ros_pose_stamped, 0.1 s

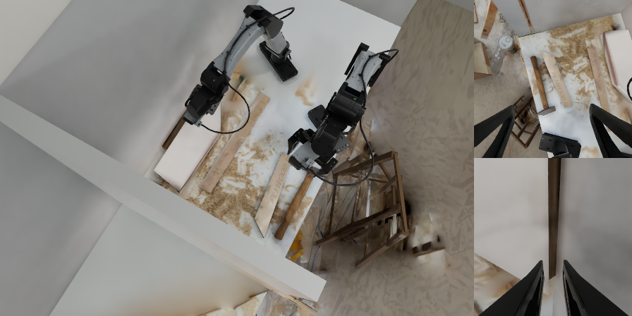R 401 -122 121, 25 -37 -90, 48 -76 45, 28. L 252 294 317, 45 10 -88, 28 -96 3, 98. Camera 591 479 1394, -16 -26 -95, -86 51 0
right_pose: {position: {x: 0.4010, y: -0.1221, z: 0.1211}, orientation: {x: 0.935, y: 0.271, z: 0.069, w: 0.218}}
right_gripper: {position: 0.0275}
left_pose: {position: {x: 0.2524, y: 0.2945, z: 0.3166}, orientation: {x: -0.961, y: -0.139, z: -0.239, w: 0.020}}
left_gripper: {position: 0.0982}

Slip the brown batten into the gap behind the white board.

right_pose: {position: {x: 0.4009, y: -0.1210, z: 0.1399}, orientation: {x: 0.935, y: 0.262, z: 0.089, w: 0.221}}
right_gripper: {position: 0.0271}
left_pose: {position: {x: 0.2526, y: 0.2946, z: 0.3168}, orientation: {x: -0.961, y: -0.139, z: -0.240, w: 0.021}}
